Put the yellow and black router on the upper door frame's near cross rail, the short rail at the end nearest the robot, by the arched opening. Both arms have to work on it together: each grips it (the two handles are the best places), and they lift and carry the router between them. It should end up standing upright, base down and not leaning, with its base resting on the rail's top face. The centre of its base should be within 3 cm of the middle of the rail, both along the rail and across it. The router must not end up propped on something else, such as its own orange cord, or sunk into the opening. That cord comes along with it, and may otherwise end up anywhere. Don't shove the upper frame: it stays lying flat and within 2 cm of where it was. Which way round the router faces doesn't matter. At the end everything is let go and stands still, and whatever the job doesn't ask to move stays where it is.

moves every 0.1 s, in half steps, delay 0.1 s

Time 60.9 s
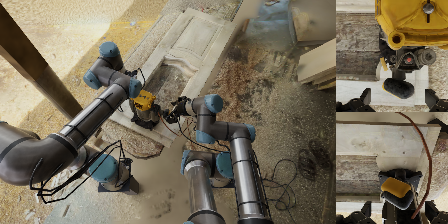C562 R503718367442577528456499410087 L448719394505600498456500410088

R513458495 L498464502
R513458495 L498464502
R513456495 L498460502
R515452495 L498456502
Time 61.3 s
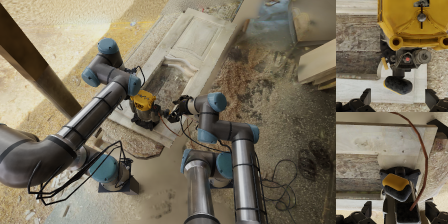C562 R505714366442577528456499410087 L447715394505600498456500410088

R515450493 L498454502
R513458495 L498462502
R508468497 L500474500
R504480498 L500484500
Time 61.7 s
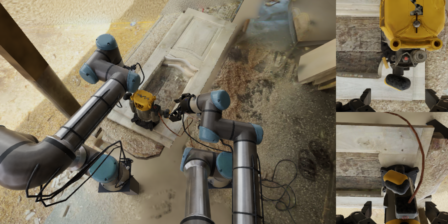C562 R506709365442577528456499410087 L447710395505600498456500410088

R502488500 L500490500
R502492500 L500494500
R500494500
R500494500
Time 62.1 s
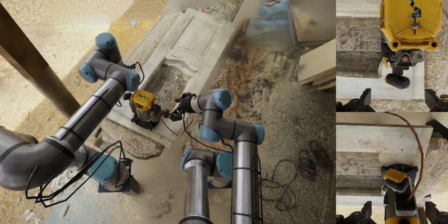C562 R507708365442577528456499410087 L447709394505600498456500410088

R500494502
R500494502
R500496502
R500496502
R500496502
R500496502
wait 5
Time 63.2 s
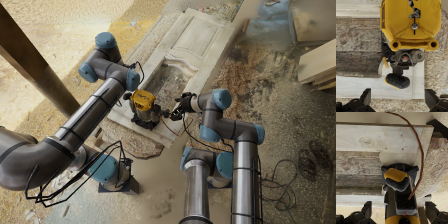C562 R507707366442577528456500410087 L447709395505600498456500410088

hold
hold
hold
hold
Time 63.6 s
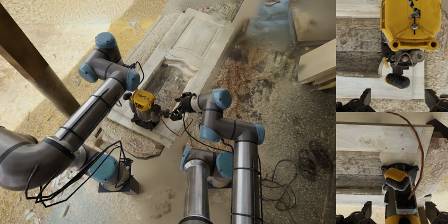C562 R507707366442576528456500410087 L447709395505600498456500410088

hold
hold
hold
hold
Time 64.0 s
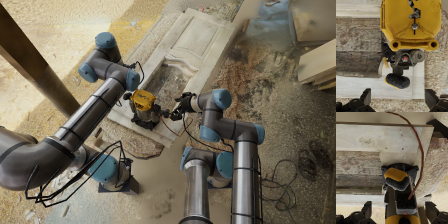C562 R507707366442576528456500410087 L447709395505600498456500410088

hold
hold
hold
hold
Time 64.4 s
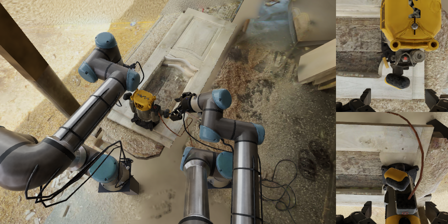C562 R507707366442576528456500410087 L447709395505600498456500410088

done
